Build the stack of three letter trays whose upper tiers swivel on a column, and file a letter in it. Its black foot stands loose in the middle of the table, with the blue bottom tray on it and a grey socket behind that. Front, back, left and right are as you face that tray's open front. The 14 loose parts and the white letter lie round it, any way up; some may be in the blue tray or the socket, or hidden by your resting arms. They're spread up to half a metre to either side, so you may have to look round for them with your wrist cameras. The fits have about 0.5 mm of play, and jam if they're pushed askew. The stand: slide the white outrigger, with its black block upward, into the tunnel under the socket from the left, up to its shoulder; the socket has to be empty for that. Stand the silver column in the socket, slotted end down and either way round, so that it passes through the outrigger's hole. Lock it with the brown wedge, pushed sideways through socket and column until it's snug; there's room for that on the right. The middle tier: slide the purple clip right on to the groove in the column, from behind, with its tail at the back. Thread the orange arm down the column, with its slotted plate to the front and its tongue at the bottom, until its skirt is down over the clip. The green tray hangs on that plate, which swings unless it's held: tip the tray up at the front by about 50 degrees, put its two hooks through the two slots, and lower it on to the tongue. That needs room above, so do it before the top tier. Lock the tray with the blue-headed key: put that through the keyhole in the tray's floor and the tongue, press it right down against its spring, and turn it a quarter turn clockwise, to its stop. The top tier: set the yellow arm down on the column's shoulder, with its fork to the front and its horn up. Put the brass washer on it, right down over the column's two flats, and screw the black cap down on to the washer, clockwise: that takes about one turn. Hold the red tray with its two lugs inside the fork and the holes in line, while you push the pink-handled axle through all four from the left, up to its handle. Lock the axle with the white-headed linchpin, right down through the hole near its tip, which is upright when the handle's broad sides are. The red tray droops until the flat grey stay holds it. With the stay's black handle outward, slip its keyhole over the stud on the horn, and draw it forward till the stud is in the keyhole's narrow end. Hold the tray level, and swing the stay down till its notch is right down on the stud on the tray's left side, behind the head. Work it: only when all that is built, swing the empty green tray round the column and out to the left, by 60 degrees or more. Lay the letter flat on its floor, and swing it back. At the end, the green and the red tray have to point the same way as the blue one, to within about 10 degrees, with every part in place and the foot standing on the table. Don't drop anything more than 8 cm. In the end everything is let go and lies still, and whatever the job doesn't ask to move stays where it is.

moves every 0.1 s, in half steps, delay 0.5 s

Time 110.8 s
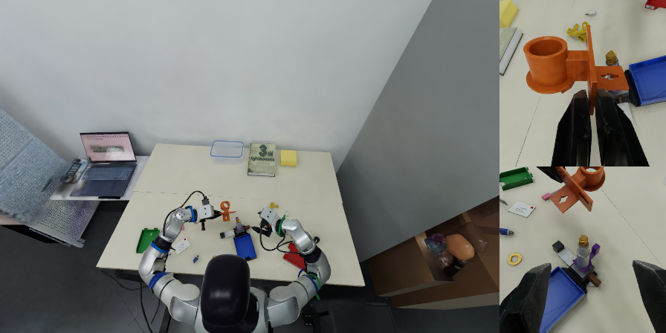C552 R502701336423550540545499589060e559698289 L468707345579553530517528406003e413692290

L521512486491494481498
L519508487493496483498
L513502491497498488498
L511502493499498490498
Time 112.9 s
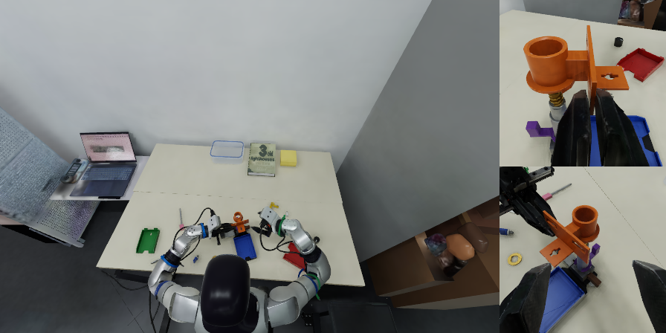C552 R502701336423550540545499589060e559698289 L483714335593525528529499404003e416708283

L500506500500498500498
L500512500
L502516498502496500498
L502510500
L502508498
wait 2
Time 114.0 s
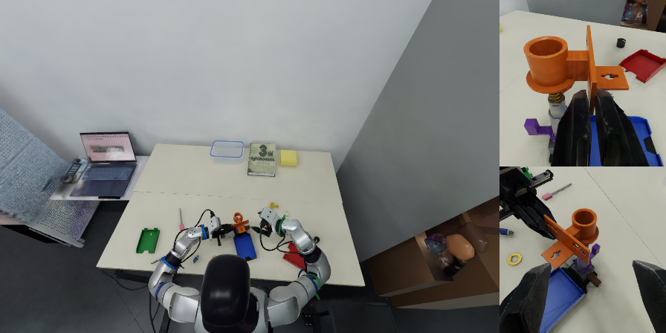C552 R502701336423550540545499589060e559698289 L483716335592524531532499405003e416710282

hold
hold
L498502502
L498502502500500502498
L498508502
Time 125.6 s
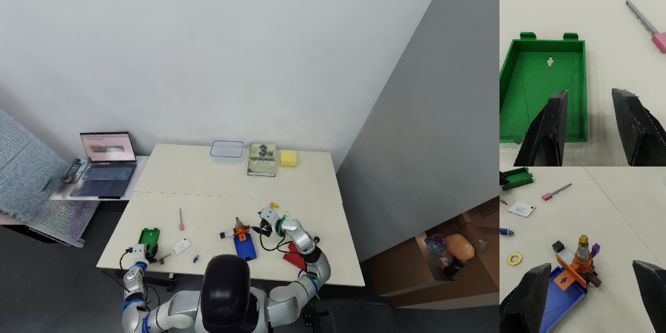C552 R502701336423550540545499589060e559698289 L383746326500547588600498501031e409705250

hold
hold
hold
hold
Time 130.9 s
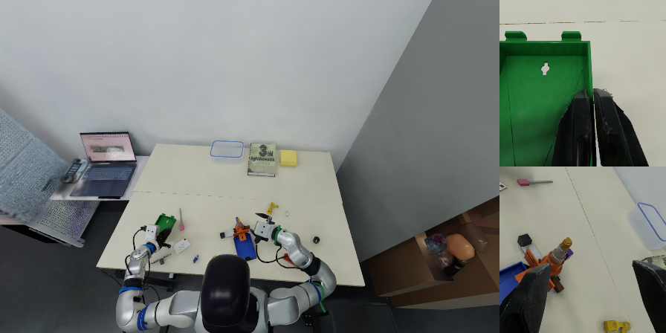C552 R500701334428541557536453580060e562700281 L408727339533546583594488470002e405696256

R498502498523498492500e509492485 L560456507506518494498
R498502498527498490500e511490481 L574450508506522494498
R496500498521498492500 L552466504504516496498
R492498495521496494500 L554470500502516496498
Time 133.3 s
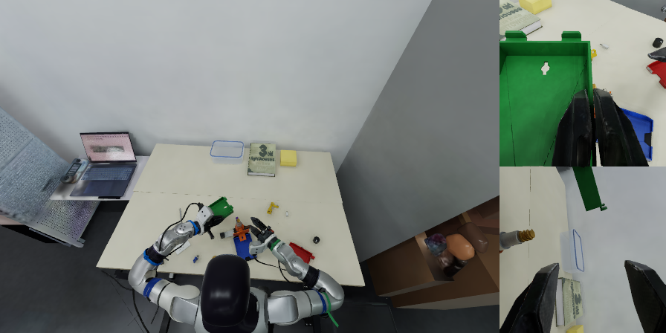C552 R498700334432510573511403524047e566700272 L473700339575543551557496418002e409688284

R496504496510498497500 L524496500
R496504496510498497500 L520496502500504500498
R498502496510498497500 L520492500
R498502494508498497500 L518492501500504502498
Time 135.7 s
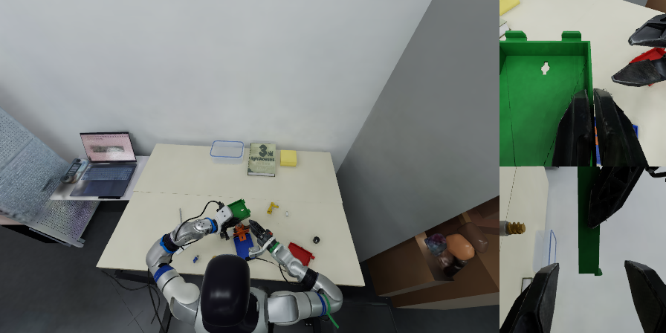C552 R497701333431499572501400500045e565703270 L488701336577550540547499412002e418689297

R493504516
R491502515
R491502515
R491500515
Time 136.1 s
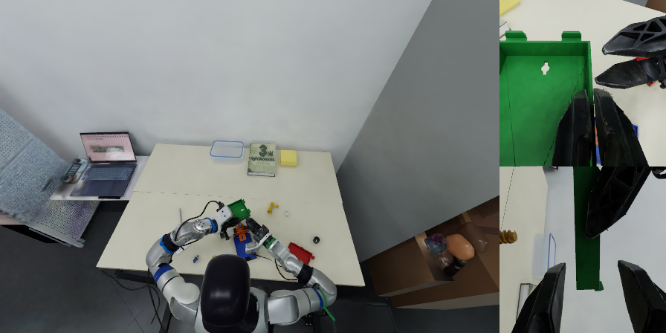C552 R493700337430499572501400500037e562705275 L488701336577550540547499412002e418689297

R493500514
R497500510
R500500506
R500498504
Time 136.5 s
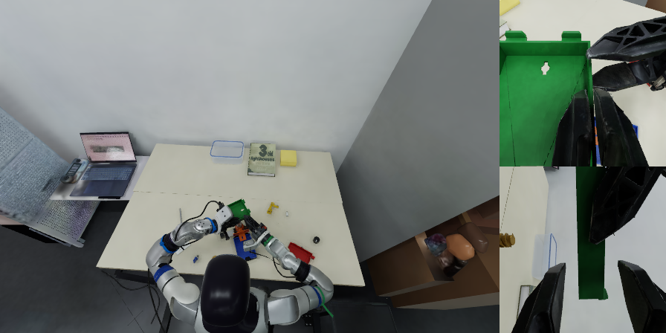C552 R491701339430500572501400501037e560707278 L488701336577550540547499412002e418689297

hold
R502498504
R502498502
hold
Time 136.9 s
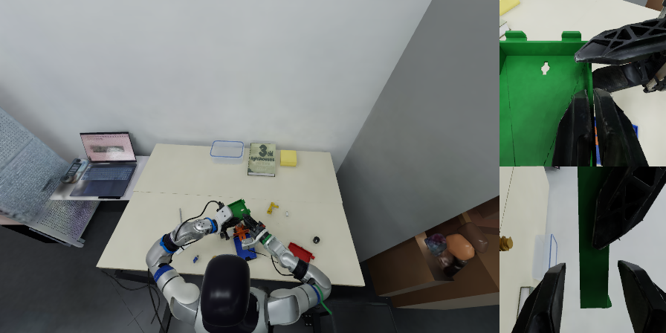C552 R490701340430500572501400501037e559707279 L488701336577550540547499412002e418689297

R500496500500500500464
R500498500500500500464
R500498500500500500478
R500500500500500500482
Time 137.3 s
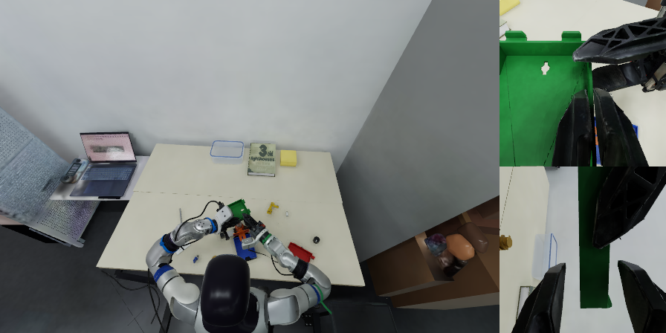C552 R490701341431500572500400501037e559707279 L488701336577550540547499412002e418689297

R500500500500500500482
R500500500500500500482
hold
hold
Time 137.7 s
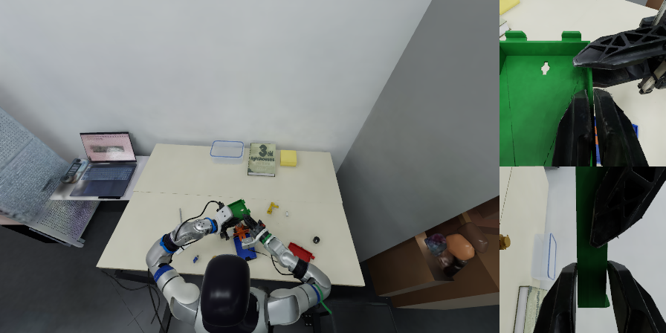C552 R490701341431500572500400501020e559707280 L488701336576550540547499412002e418689297

hold
hold
L500500502500500498514
L500500500500500500513
L500500502500500500509
L498504500
L498504500
L498504500
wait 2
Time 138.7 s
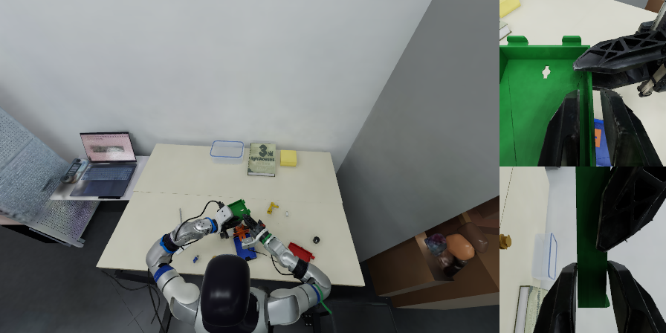C552 R490701341431501572500400501020e559707280 L489700337577549541547499412013e418689297

hold
hold
L484492493
L475484486
L471480484
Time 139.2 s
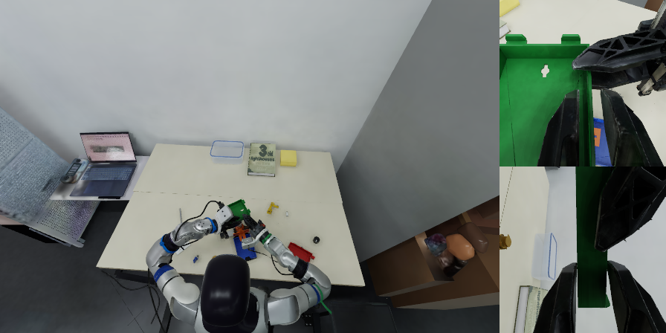C552 R490701341431500572500400501020e559707280 L489700336577549540547499412013e417689297

L479480482
L483484487
L485486489
L489490489
L487490491
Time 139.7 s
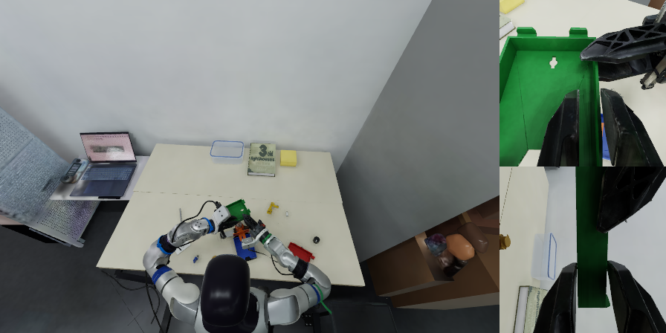C552 R490701341431500572500400501020e559707280 L486700336576550542548500412013e416688295

L489490491
L487490491
L492494493
L496496496e500508498
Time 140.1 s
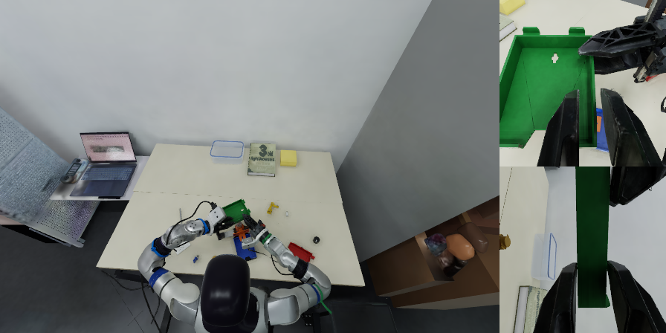C552 R490701341431500572500400501020e559707280 L482697334576550541548500412013e413686292

Le502510502
hold
hold
hold
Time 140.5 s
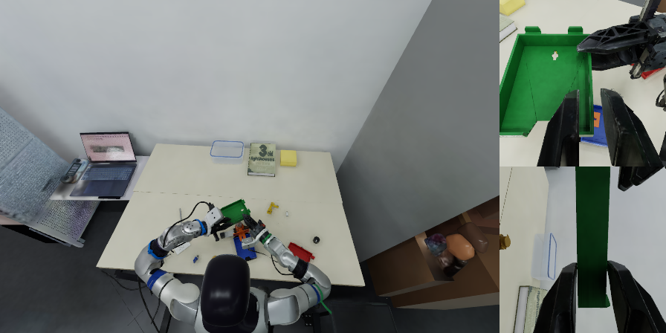C552 R490701341431500572500400501020e559707280 L480695333576550541547500412013e412685290

hold
R496502498494494502490 L473496510496490500500
R492502497488490501490 L448490520492482501500
R492502499484488503490 L430486527490476503500
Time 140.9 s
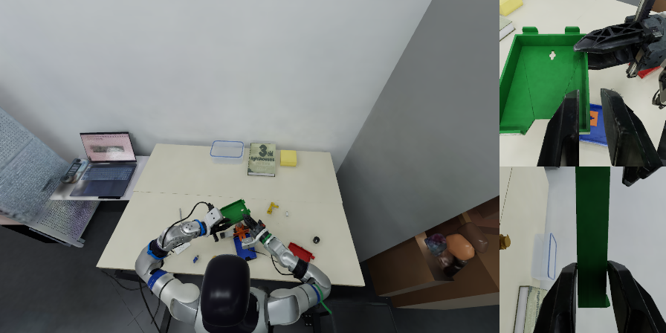C552 R490701341431500572500400501020e559707280 L480695332577550540546500411013e412685290

R492502501484488503490 L426484528492476503500
R494502502484488503490 L428484529494476504500
R492502499482488503490 L425490534509486509500
R492502499480486504490 L423498538523494514500
R494502500486490503490 L445494532525498512500
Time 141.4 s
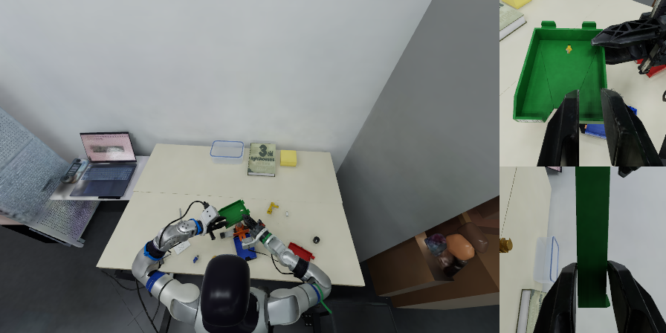C552 R490701341428502570500400504020e559706280 L474694334573552545553498415013e410684288

R496500502486490503490 L464488527533506513532
R496500500484488503490 L474492522537512513532
R494498500482486505490 L470498522543516515520
R494500500480484504490 L478490520547520514500e494528477
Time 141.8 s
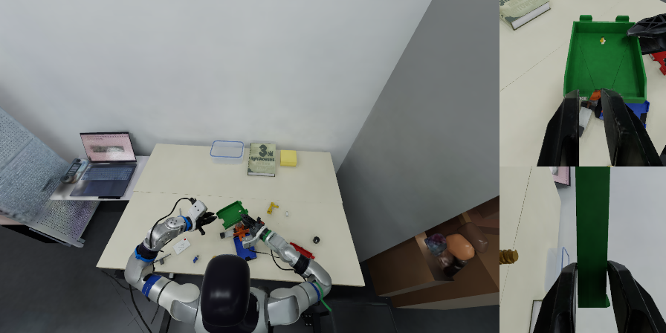C552 R488701341424507565501401511020e559705282 L464693338567555550562495421013e408680284

R496498500479484506490 L487486517547524512500e497532486
R496498498479484506490 L491486515547524512500
R496498498479484508490 L497490510545526511500
R496496498479484508490 L504494504543528509500
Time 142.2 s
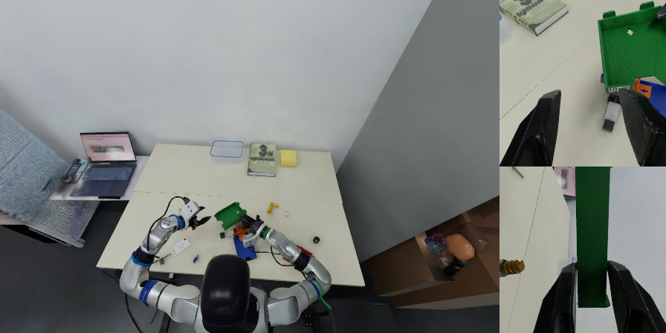C552 R487701340419512557501402522020e559703284 L454695343565551557559513421043e406682278

R498494496479482508490 L506496502539530509500
R500496496479482508490 L506498500539530509500
R502494496481482509490 L508504499537530511500
R502494494483482511490 L508506499537530511500
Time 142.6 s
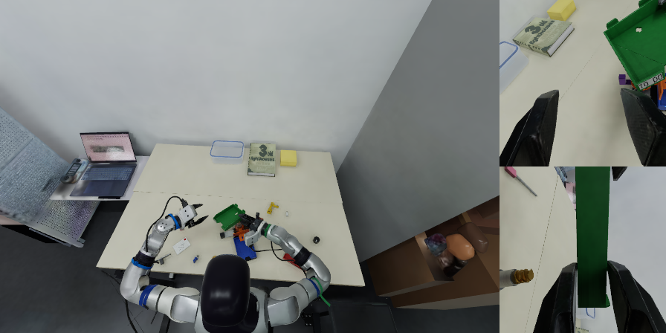C552 R486702340414516548500405532020e559702286 L452695345570540558547535419045e405688275

R507492492485480513490 L512506497537530509500
R511490493487478515490 L514508495535532509500
R517488493493478516490 L529510486534534507500
R521486492495478518490 L542512481532534506500
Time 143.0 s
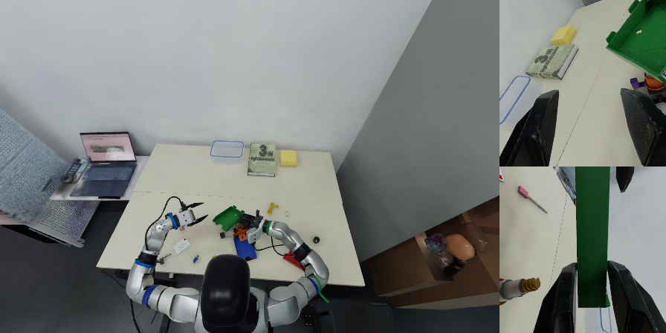C552 R485702339409518537499410543020e557701288 L452695346578530554533554423045e407694277

R527484490499478518490 L554514474528534504500
R529480490499480518490 L556514474524530502500
R523484494501486512490 L544510479516522501500
R520484496501490512490 L538508481512518503500
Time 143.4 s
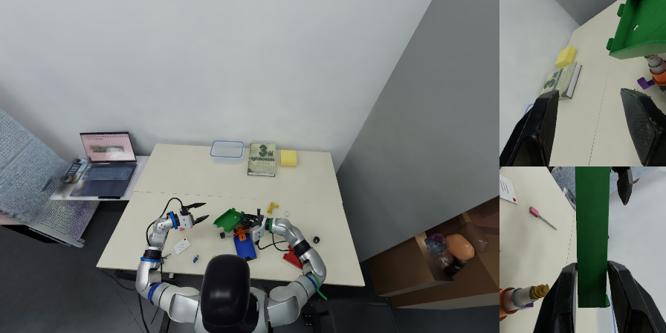C552 R486702338404516524499413550020e556702290 L454696347586522546518571432045e410700281

R520486496501490510490 L536504481512516503500
R520484498501492510490 L536504481510516501500
R516486499501494508490 L529502484508514501500
R510486499501496508490 L525498486508512501500
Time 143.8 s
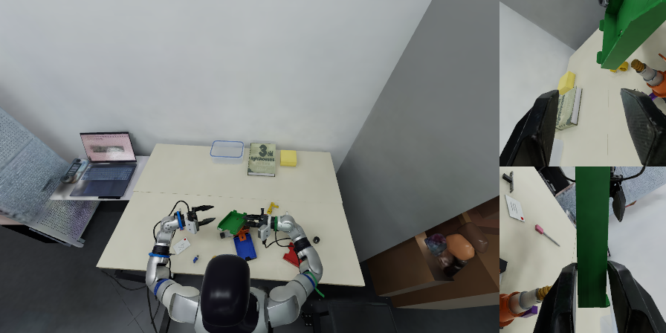C552 R490702336401509512499414551020e553703292 L462699344593516533507580441045e415705285

R508488499501496508490 L523500488508510501500
R508488499502496506490 L523502488508512501500
R508488501502496506490 L525500488508512501500
R508488501502496506490 L523500488506510500500
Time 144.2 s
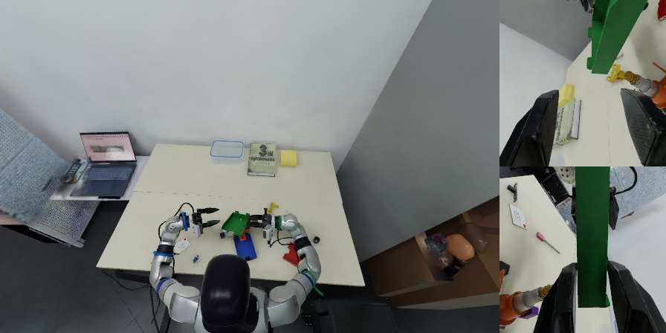C552 R493701335400505507499414551020e552703293 L467700341595515527502583445045e417707286

R508488501500496506490 L519500487506510500500
R506490502 L515498489504508500500
R502490502 L511496493504506500500
R502490502 L509498493
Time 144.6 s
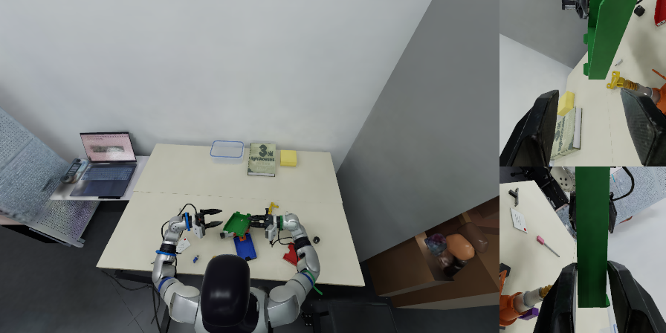C552 R495701334400503504499414550020e551703293 L470701340596514523500585448045e418708288

R502490502 L509498493
R502490502 L509496493
R502494502 L506496494
L504496496
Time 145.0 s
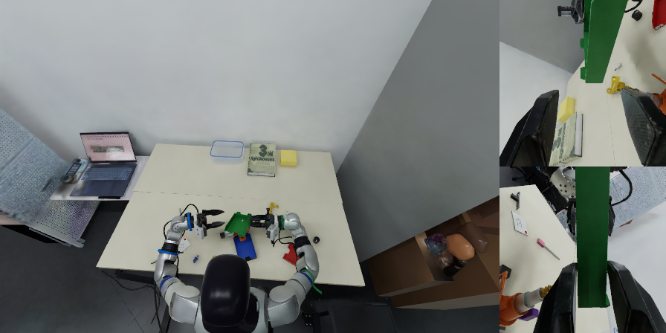C552 R496700334400502502499414551020e551703294 L472701340597513520499586449045e419708288

hold
hold
hold
hold
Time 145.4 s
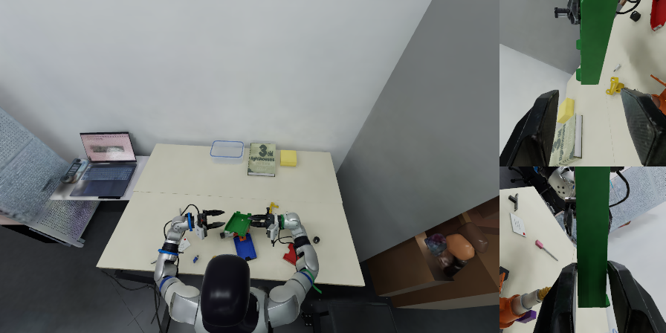C552 R496699334400501502500414551020e551703294 L472701339597513519498586450045e419708288

L516502503498500498490
L530504506498500498490
L534508507498498500494
L530510506
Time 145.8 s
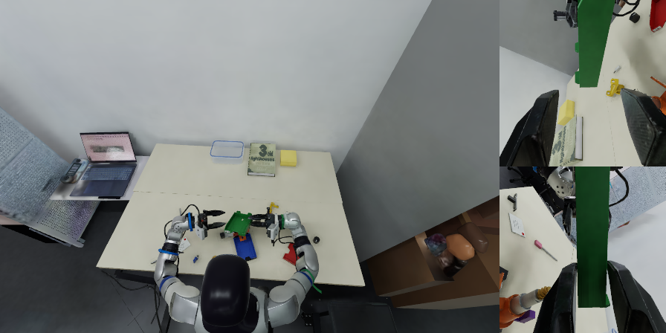C552 R496699335400501502501414551020e551703294 L473701339597513519498587450045e419708289

L524508506
L522508506
L516506505
L514504503
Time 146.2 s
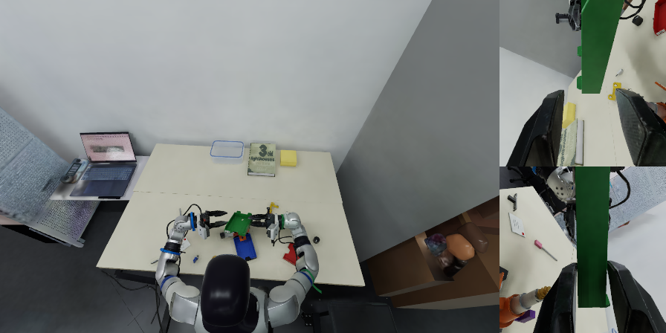C552 R496699335400501502501414550020e551703294 L476701339598512518499587450037e420709289

L516504503
L518504503
L516504503
L510504503
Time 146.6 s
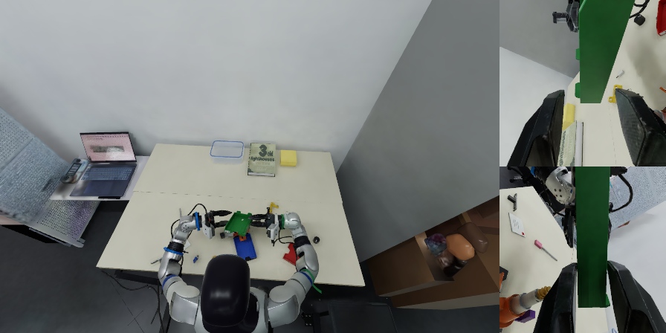C552 R496699335400501502501414551020e551703294 L480701340597512519499586450036e422710290

L504502502
hold
hold
hold
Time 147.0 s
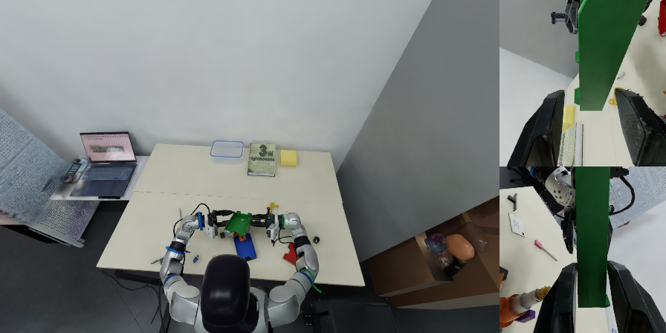C552 R496699335400501502501414550020e551703294 L483702340597512519499586449036e423710291

hold
L500502500500500500463
L500502500500500500463
L500502500500500500478
L500500500500500500481
L500500500500500500481
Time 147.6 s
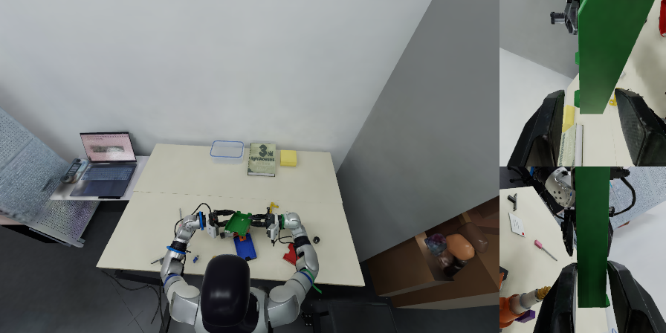C552 R496699335400501502501414550020e551703294 L483702341597512519499586450036e424710291

L500500500500500500481
hold
hold
hold
